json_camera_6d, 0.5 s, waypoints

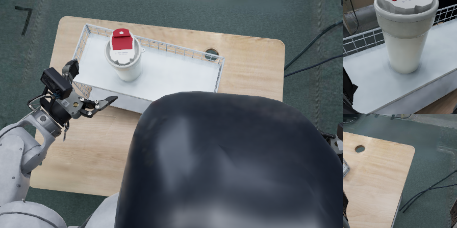R 393 0 882, -17 -87 47, 98 -17 4, 121. L -178 -89 865, 68 -69 26, 73 66 -15, 120. Camera 1147, 0 -22 -98
{"right": {"position": [0.393, 0.000, 0.882], "rotation": [-0.044, -0.468, -0.883, 0.984, -0.173, 0.043], "gripper": 0.121}, "left": {"position": [-0.178, -0.089, 0.865], "rotation": [0.066, -0.293, -0.954, 0.733, 0.663, -0.153], "gripper": 0.120}}

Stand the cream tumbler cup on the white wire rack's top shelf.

{"right": {"position": [0.393, 0.000, 0.882], "rotation": [-0.044, -0.468, -0.883, 0.984, -0.173, 0.043], "gripper": 0.121}, "left": {"position": [-0.182, -0.088, 0.842], "rotation": [0.070, -0.288, -0.955, 0.732, 0.665, -0.147], "gripper": 0.121}}
